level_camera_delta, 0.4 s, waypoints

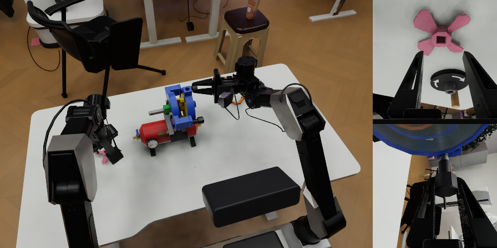R 33 633 594, -100 7 0, -7 -96 26, 22. L -289 745 415, -11 99 13, -72 1 -70, 42. Camera 805, 0 82 57, 100 0 0

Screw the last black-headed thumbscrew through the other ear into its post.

R496500500501500500478 L500500500500500500501
